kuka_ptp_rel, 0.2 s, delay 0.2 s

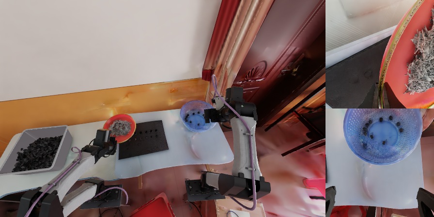R joints -13 75 91 -78 -7 -12, 283 -338 378, 48 0 -87, 0 -100 0, 90. L joints -13 62 30 -25 -3 -95, 261 241 161, 54 -7 -84, 83 -9 55, 4. Camera -91 -40 944, 62 -4 -79, -6 -100 0

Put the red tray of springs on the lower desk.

L: PTP_REL {A1 8.47, A2 5.83, A3 1.08, A4 4.55, A5 0.44, A6 1.16}
L: GRIP(0.0)
